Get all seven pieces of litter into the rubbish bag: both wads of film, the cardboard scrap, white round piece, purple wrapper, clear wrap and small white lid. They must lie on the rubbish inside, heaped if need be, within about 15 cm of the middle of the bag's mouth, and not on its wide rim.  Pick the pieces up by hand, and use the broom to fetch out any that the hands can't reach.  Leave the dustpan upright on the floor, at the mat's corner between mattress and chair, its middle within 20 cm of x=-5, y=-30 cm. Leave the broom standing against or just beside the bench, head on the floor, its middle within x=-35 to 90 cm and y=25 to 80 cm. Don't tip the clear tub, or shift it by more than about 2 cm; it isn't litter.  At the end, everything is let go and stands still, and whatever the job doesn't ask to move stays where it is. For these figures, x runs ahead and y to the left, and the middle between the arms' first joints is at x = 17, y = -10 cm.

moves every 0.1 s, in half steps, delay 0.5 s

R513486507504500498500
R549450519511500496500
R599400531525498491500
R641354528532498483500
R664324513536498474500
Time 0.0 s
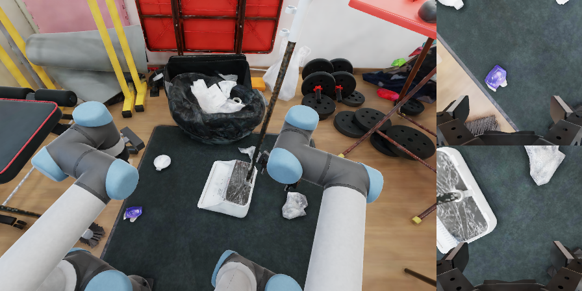C550 R549662346497600499573501432085 L423661348499600501573502431085

R666312492533498468500
R650322471527498465500
R616352462517500468500
R571404468511500478500
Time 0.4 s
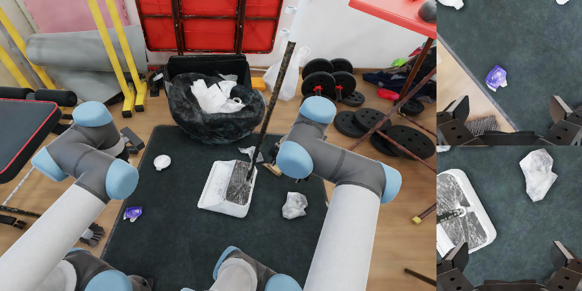C550 R560651350501600509573505432085 L423661348499600501573502431085

R530458484504500491500
R506490494
hold
hold
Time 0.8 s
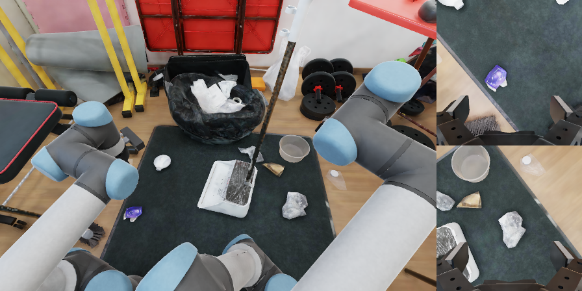C550 R589618349520594528575503434085 L423661348499600501573502431085

hold
hold
R504504503
R516510512502506504500
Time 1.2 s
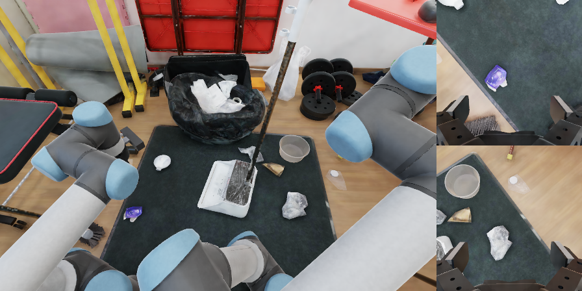C550 R596609346527591531575500434085 L423661348499600501573502431085

R534520525502514508500
R551534540502522512500
R567546552501528515500
R580558564501534518500
R591572571500538521500
R596588580500542521500
R599604585500548521500
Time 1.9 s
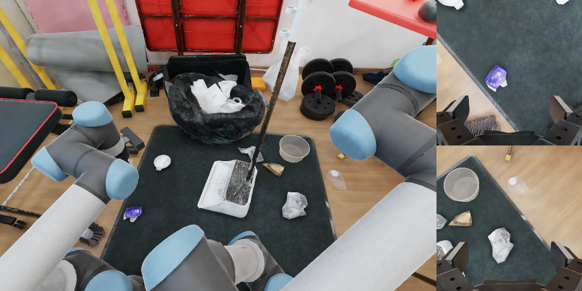C550 R599611348526592530572503430085 L423661348499600501573502431085

R599620590498552522500
R599636590498554522500
R593650591496554522500
R586662587495556521500
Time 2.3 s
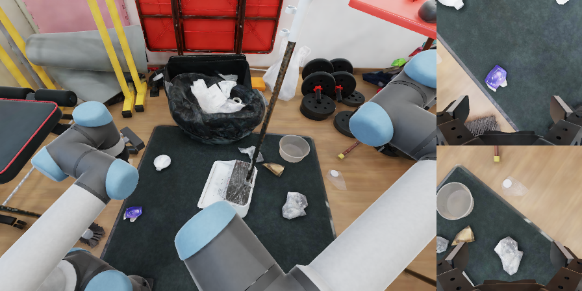C550 R614622360521594525554510416085 L423661348499600501573502431085

R576672582494556519500
R566680576493556517500
R555684568492554515500
R544684560492552514500
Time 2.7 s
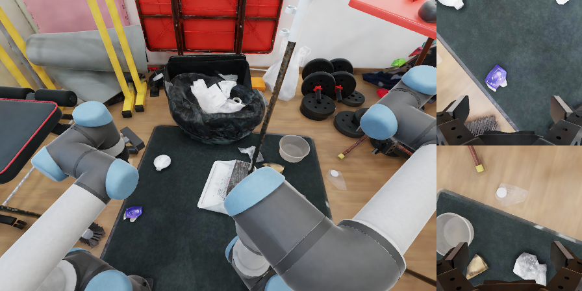C550 R632644376515597518522515404085 L423661348499600501573502431085

R534678550492548511500
R523666542492544511500
R516652534491538509500
R508632527492534507500
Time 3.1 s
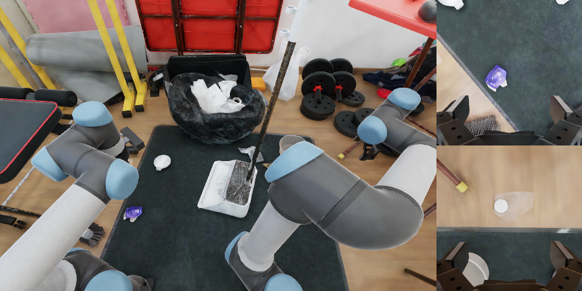C550 R646676390508599511484512402085 L423661348499600501573502431085

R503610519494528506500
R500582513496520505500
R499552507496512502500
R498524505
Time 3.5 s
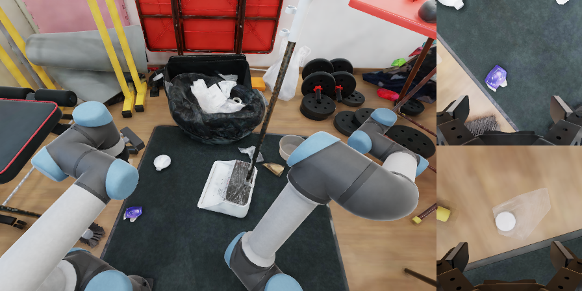C550 R653707399503600504455505411085 L423661348499600501573502431085

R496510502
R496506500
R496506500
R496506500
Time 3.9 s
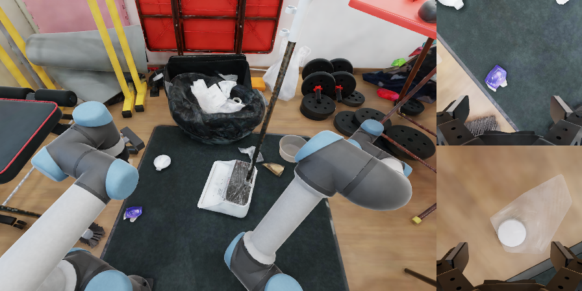C550 R654725402500600500441500420085 L423661348499600501573502431085

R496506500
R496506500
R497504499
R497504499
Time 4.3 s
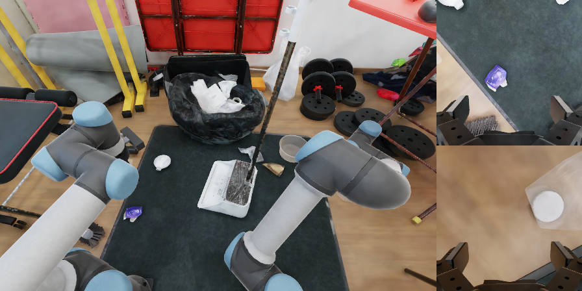C550 R654727403500600500439500421085 L423661348499600501573502431085

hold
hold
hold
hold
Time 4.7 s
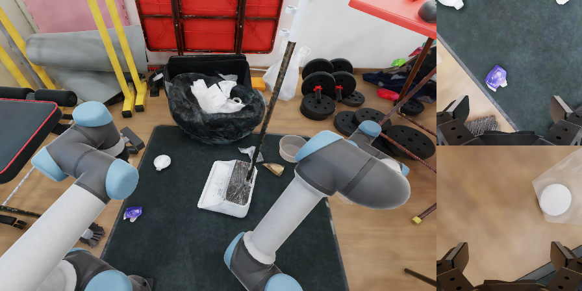C550 R654727403500600500439500421085 L423661348499600501573502431085

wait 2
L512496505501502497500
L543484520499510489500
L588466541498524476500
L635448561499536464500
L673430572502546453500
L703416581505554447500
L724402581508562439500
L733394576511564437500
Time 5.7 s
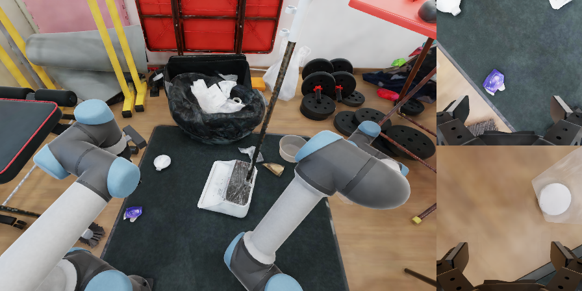C550 R653727403500600500439500421085 L427659350503600500570498428085

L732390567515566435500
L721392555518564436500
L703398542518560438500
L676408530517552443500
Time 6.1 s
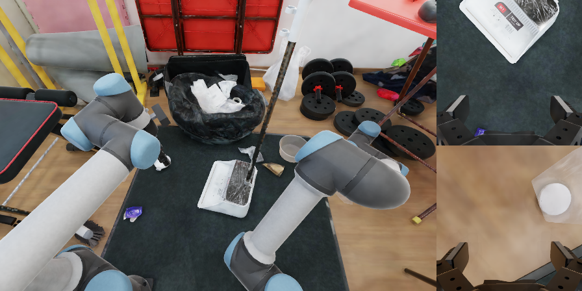C550 R653727403500600500439500421085 L459646363532595497543482411085

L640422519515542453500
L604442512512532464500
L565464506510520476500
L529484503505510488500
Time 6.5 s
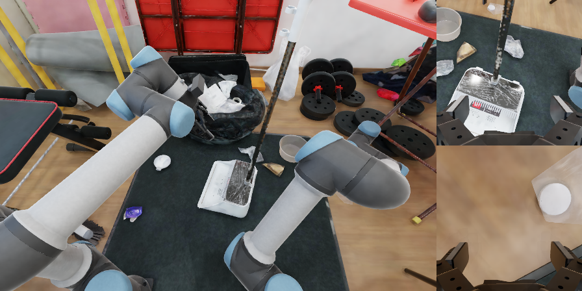C550 R653727403500600500439500421085 L501627375564575484495483401085

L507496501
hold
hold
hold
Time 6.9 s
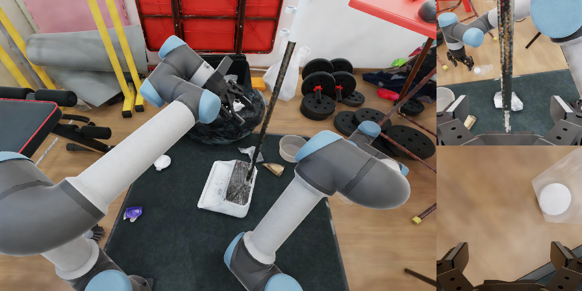C550 R653727403500600500439500421085 L525613379577557472468498405085

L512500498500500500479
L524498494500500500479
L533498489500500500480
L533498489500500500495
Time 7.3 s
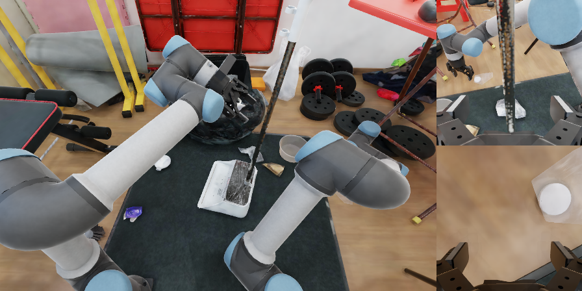C550 R653727403500600500439500421085 L527612379578555471465500406085

L533500489
L532502492
L532500492
L527500492
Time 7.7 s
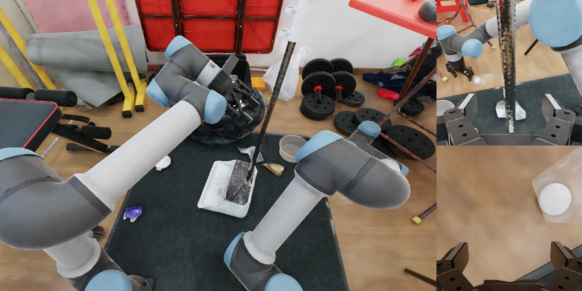C550 R653727403500600500439500421085 L529612378578555471465500406066

L527500492498500501478
L526500493498500501478
L518500495500500500475
L508500498500500500490
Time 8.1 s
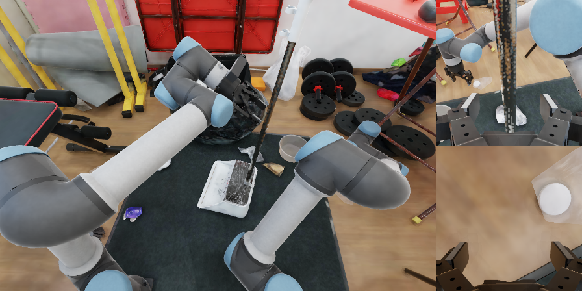C550 R653727403500600500439500421085 L535612376578555471465500406064

hold
hold
hold
hold
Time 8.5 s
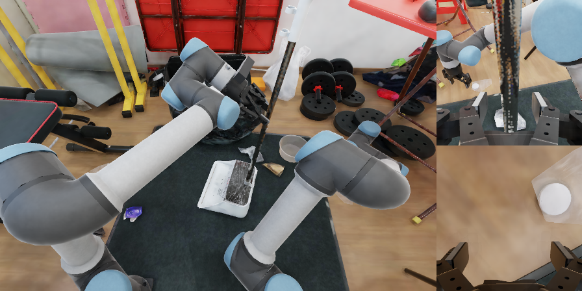C550 R653727403500600500439500421085 L540612375578555470465499406045

hold
hold
hold
hold
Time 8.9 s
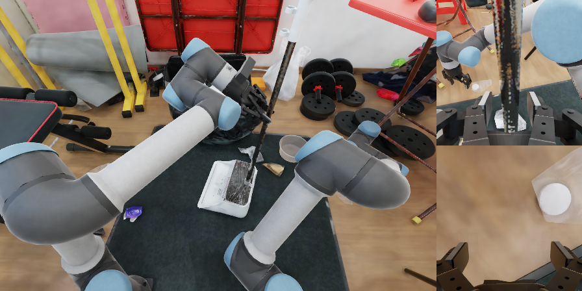C550 R653727403500600500439500421085 L540612375578555470465499406038

L500500500500500500462
L500500500500500500462
L500500500500500500463
L500500500500500500479
L500500500500500500482
L500500500500500500482
L500500500500500500482
hold
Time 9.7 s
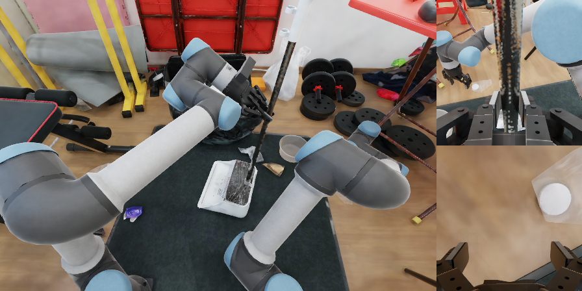C550 R653727403500600500439500421085 L540612375578555470465499406019

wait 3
L500490500
L500480500
L497456499
L496438500
L487418500
L479412503
L482442501
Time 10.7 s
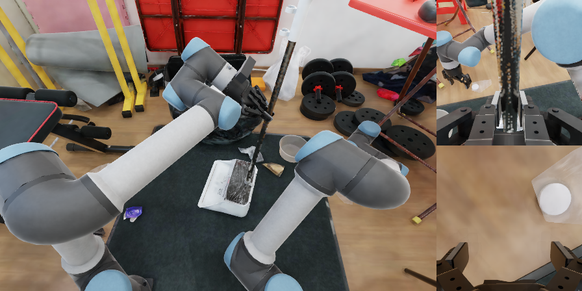C550 R653727403500600500439500421085 L540611375578555470465499406017

L491474500
hold
L498496501
L498496501
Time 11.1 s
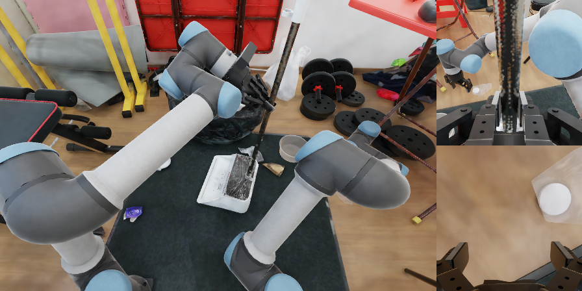C550 R653727403500600500439500421085 L539600374578555470465499406017

L497496499
L497496499
L497496499
L486458478503496501490
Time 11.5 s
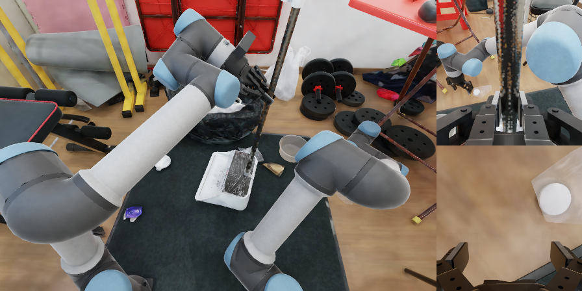C550 R653727403500600500439500421085 L538595375578555470465499406017

L450362416504488503490
L388250331505478504490
L405302363501482502490
L360290326502478499490
L310290293501472497490
L330318317503476496490
L342378351500480496490
L384424395500488496490
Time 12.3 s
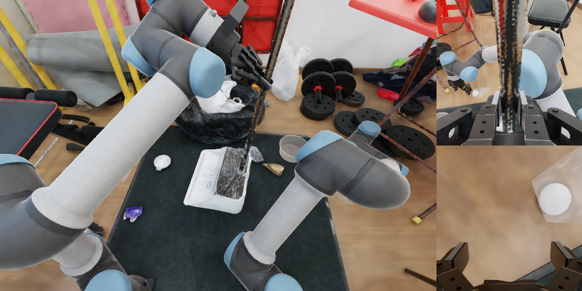C550 R653727403500600500439500421085 L527568357579557478473500404017

L402436412500490496490
L473484476
L496498497
hold
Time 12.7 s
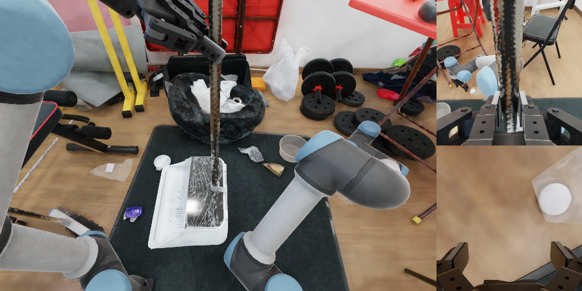C550 R653727403500600500439500421085 L499536326582557490487500401017

hold
hold
L502500495
L510502485500504500490
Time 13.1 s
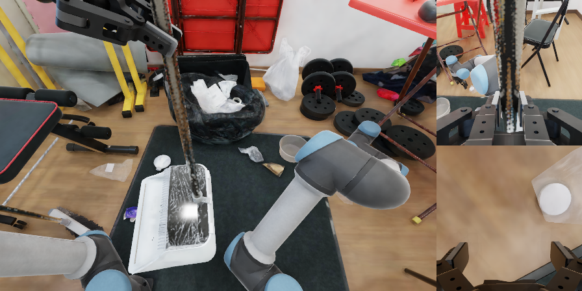C550 R653727403500600500439500421085 L486528314583555493492500400017

L523504471500510500490
L533506457500516500490
L543508440501522502490
L548510426501526502490
L553512410501530502490
L551512397501532502490
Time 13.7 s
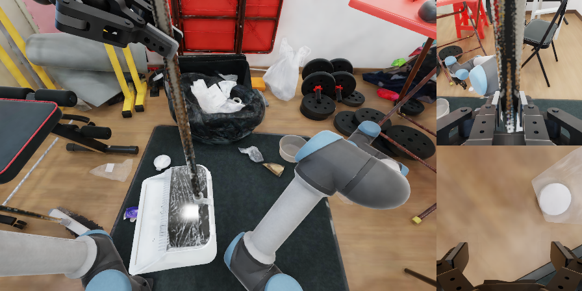C550 R653727403500600500439500421085 L487528313583555492491500400017

L547512386501534502490
L542512377501536502490
L534512370500536500490
L524512364500536500490
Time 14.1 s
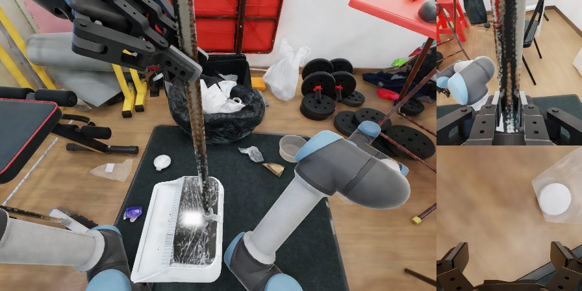C550 R653727403500600500439500421085 L495529301581556481477500403017

L514512363500536500490
L503510364499536498490
L495508369499534498490
L485506376499532498490
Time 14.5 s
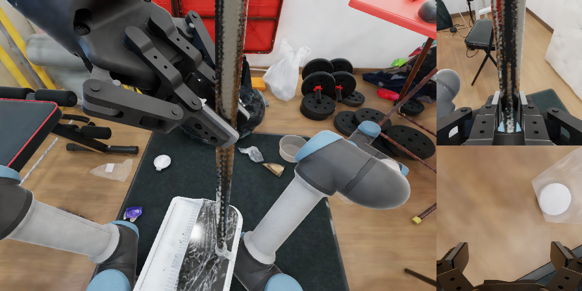C550 R653727403500600500439500421085 L503532280574557464456500410017

L479506386499530498490
L475506400497528499490
L474504414497524499490
L476502431497520499490
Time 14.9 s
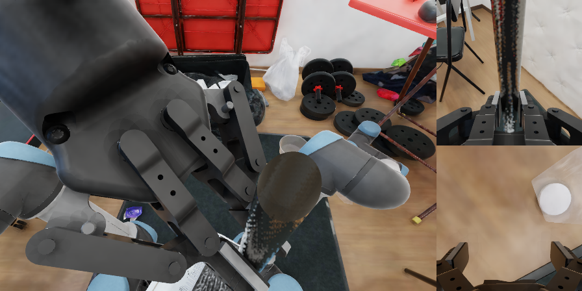C550 R653727403500600500439500421085 L506534255564557448437500423017

L480502447499514498490
L487502468500508500490
L495502487
hold
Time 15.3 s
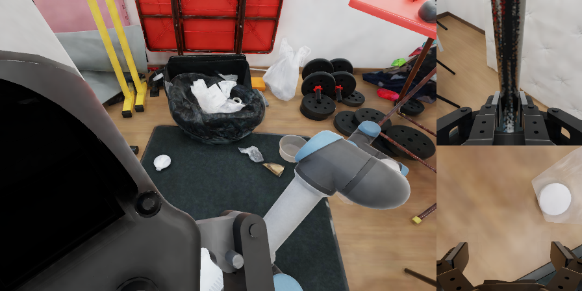C550 R653727403500600500439500421085 L502535235553556436423500436017

hold
hold
hold
L506506494
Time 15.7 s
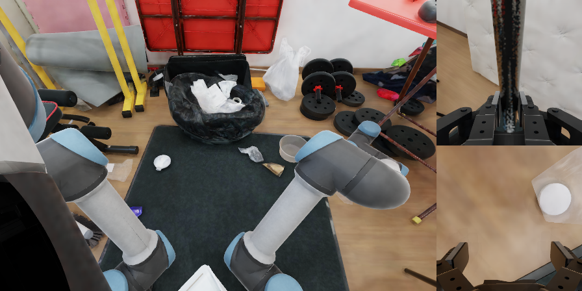C550 R653727403500600500439500421085 L499535226548555432418500443017

L524528478500498500490
L548558454500494500490
L567592431500492500490
L578622417500490500490
L577648411500490500490
L568666411500488500490
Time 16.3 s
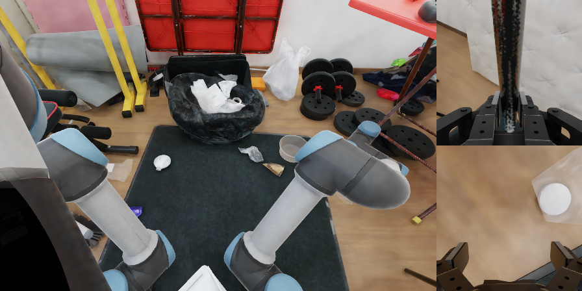C550 R653727403500600500439500421085 L500536225548555432418500443017

L554674419500488500490
L539676429500490500490
L526666443500490500490
L514646458497492499490
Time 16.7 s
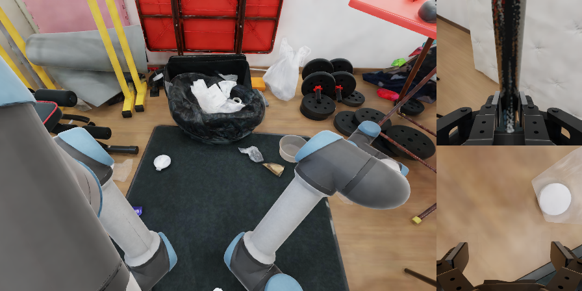C550 R653727403500600500439500421085 L512554212551556434421500439017

L506612474497492499490
L500570487
L499528494
L499506498
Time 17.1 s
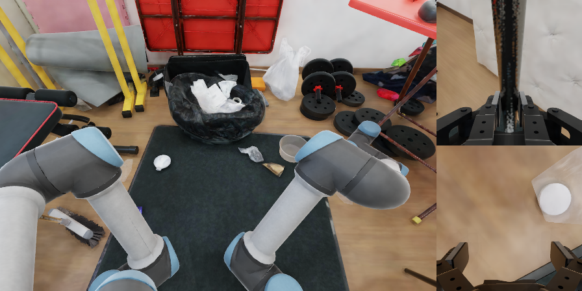C550 R653727403500600500439500421085 L522586198556556438426500433017

hold
hold
hold
L499508503
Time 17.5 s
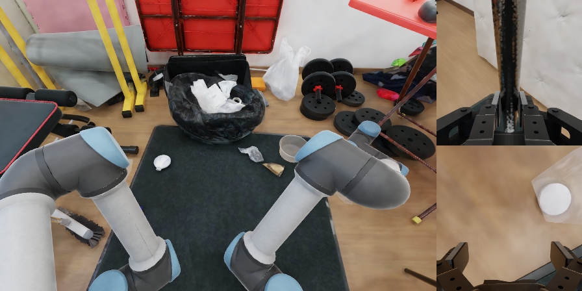C550 R653727403500600500439500421085 L523605193558555440428500430017

L499518503
L499522503
L500516500
L500512500
L500514500
L500512500502500499540
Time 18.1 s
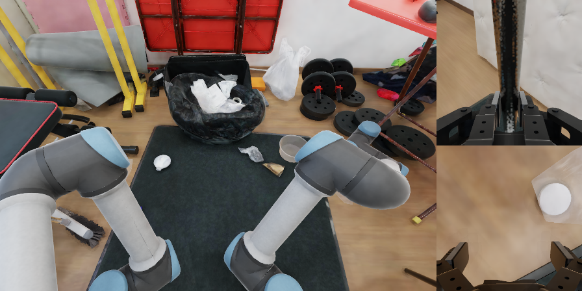C550 R653727403500600500439500421085 L523607193558555440428500430017

L500508500502500499540
L500506500503500501540
L498506501501500502533
L498504501501500502520
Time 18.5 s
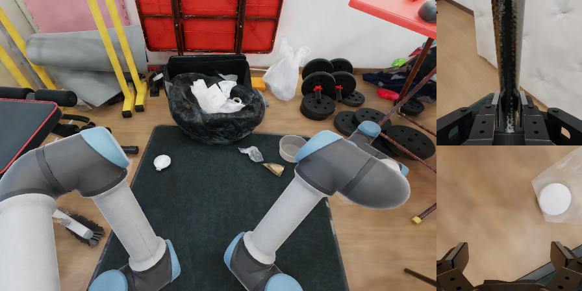C550 R653727403500600500439500421085 L523609193558554440428500430017

L500502500500500500508
hold
hold
L500504500
